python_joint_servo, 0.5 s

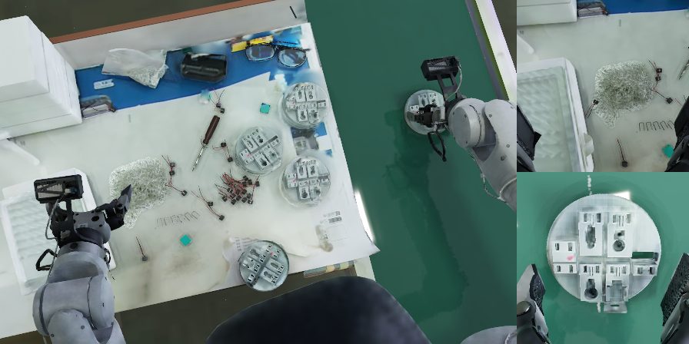R joints -67 -32 64 -79 -27 13 50, 456 -482 23, 42 -5 -90, -13 -99 -1, 106. L joints 89 -85 -93 -127 79 -7 -64, 456 244 211, 80 -11 -59, -15 -99 -1, 121. Camera 203 10 1148, 21 -7 -98, -30 -95 0
right.servo_j([-1.175, -0.552, 1.121, -1.384, -0.472, 0.220, 0.879])
right.gripper.move(0.106)
left.servo_j([1.549, -1.480, -1.627, -2.208, 1.375, -0.124, -1.124])
left.gripper.move(0.121)

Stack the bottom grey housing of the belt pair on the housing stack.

right.servo_j([-1.170, -0.566, 1.114, -1.364, -0.479, 0.213, 0.870])
right.gripper.move(0.067)
